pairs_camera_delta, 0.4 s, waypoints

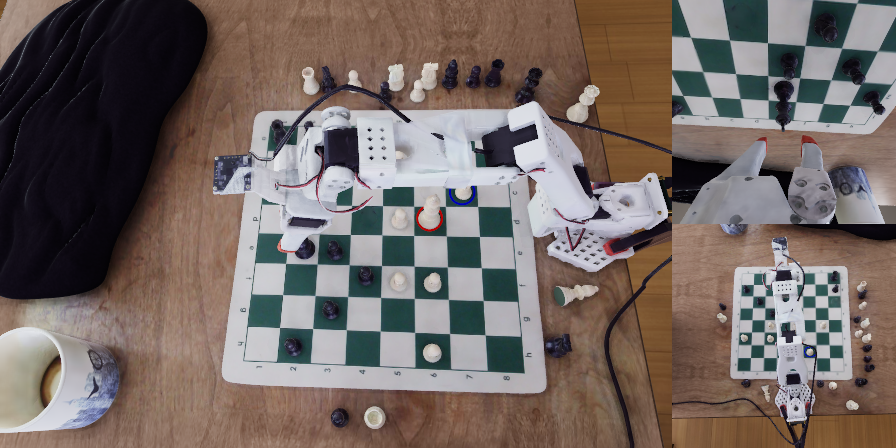R -52 2 528, -35 33 88, 2 94 -35, 29. Camera 575, -9 -36 -93

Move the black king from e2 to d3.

position x=+8 y=+12 z=+28 rotation rx=+0.0 ry=+0.3 rz=-0.1 grip=+1
